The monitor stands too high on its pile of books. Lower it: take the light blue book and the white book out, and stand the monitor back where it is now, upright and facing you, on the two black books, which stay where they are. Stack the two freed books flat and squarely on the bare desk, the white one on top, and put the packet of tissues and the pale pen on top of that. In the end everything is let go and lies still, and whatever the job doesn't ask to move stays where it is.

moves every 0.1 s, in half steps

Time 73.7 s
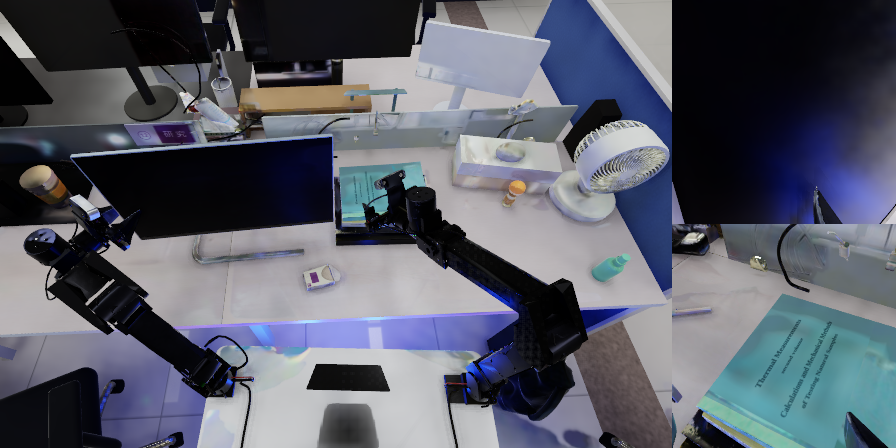C559 R524693385457546577588501548077 L373687376559503581581498441047

R532472515485526493495 L507512501497502495490
R528472517484526495500 L507512501497502495490
R521480522482528496495 L507512501497504495490
R519488525482528496500 L507512501497502495490
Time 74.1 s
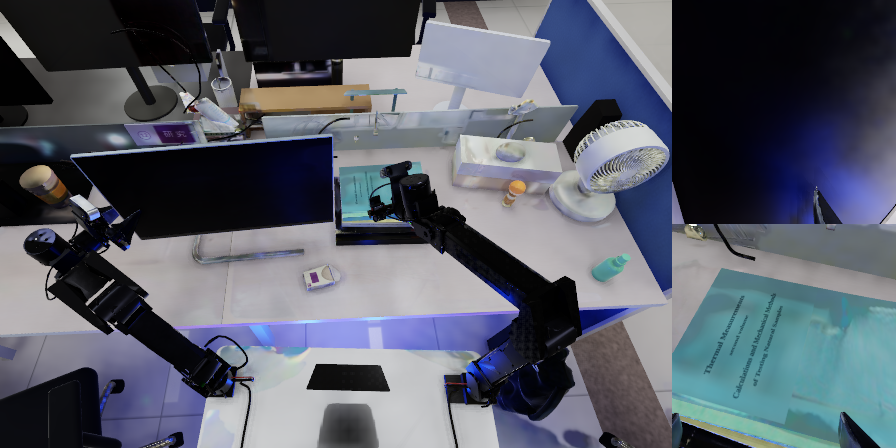C559 R531693388479560577596497529071 L373687376559503581581498441047

R508492532488526503500 L507512501497502495490
R498492534494522508500 L507512501497502495490
R493490532497516510500 L507512501497502495490
R488484529500512510500 L507512501497502495490
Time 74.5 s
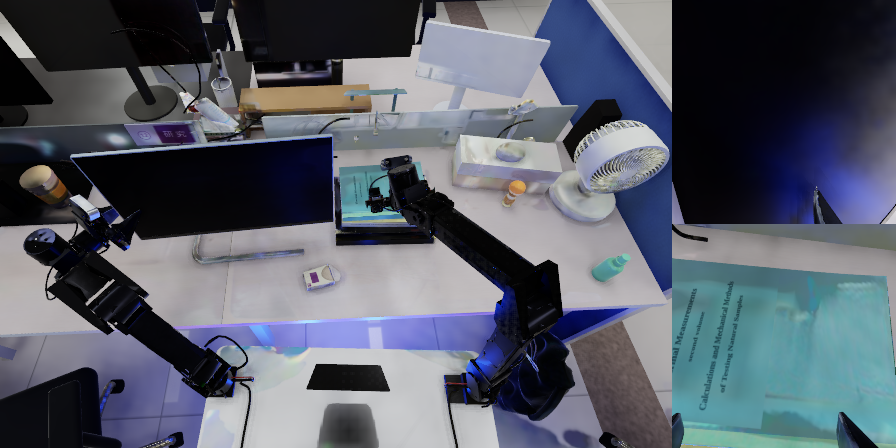C559 R534696393494567574599494513071 L373687376559503581581498441047

R486478522504506511500 L507512501497502495490
R485478519504504511500 L507512501497502495490
R483478522503504512500 L507512501497502495490
R482480524503506512500 L506512502497502495490
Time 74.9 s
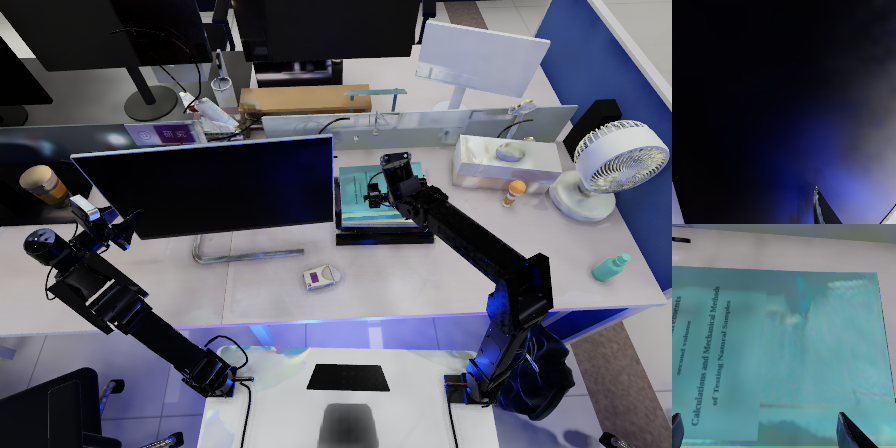C559 R534697395499569572600494507071 L373687376559503581581498441047

R483484522503506512500 L506512502497502495490
R483484522504506511500 L507512501497502495490
R484478518506502512500 L507512501497502495490
R483476512506498512500 L507512501497502495490
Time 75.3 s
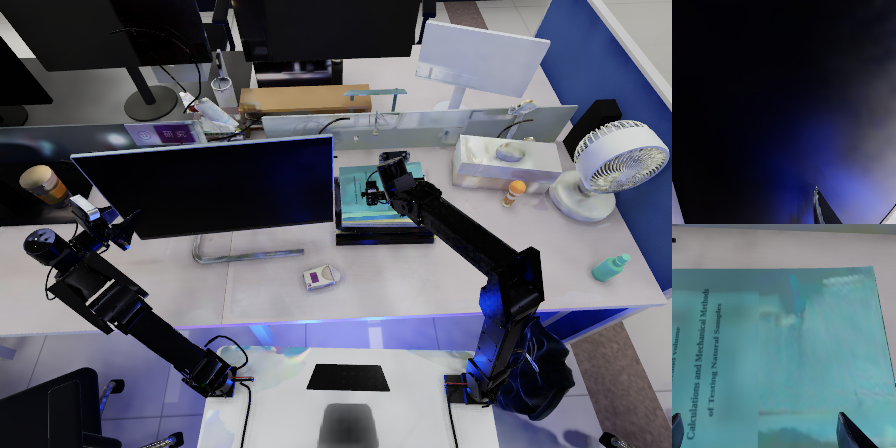C559 R534699397503570571600493502071 L373687376559503581581498441047

R483474512506496512500 L507512501497502495490
R483474512507496513500 L506512502497502495490
R484476510507496513500 L506512502497502495490
R484476510509496512500 L507512501497502495490
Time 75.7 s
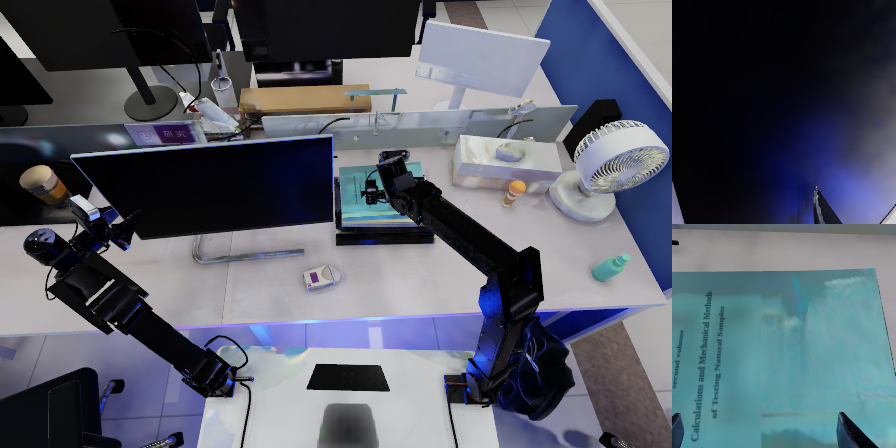C559 R533698397502570572600495502071 L373687376559503581581498441047

R485478509507496511500 L507512501497502495490
R491482505505496507500 L506512502497502495490
R495486503 L507512501497504495490
R498492503 L507512501497502495490
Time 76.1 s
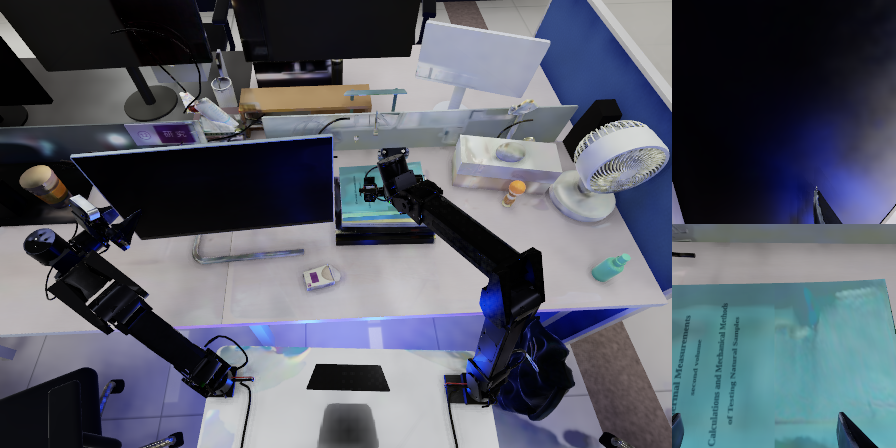C559 R532696398498568573600499504071 L373687376559503581581498441047

L507512501497502495490
L507512501497502495490
L506512502497502495490
R500510526 L506512502497502495490
R502522552 L507512501497502495490
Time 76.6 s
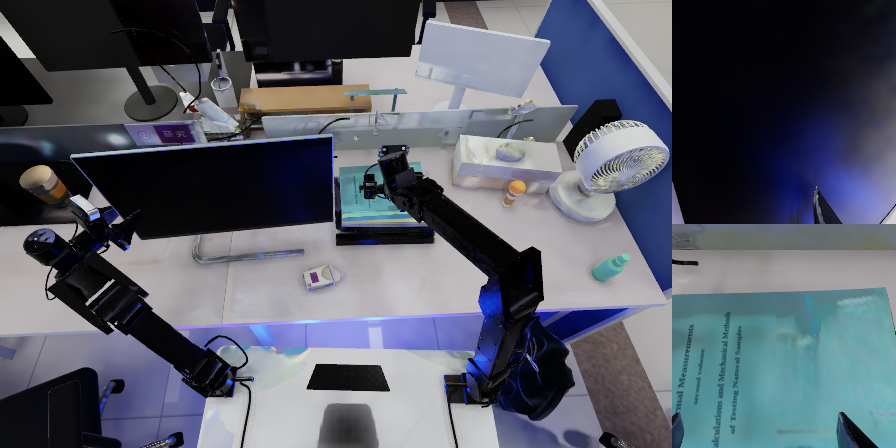C559 R532695401497567574600500504071 L373687375559503581581498441047

R506538571 L507512501497504495490
R504544569496500499500 L506512502497502495490
R501538567 L507512501497502495490
R501536567 L507512501497502495490
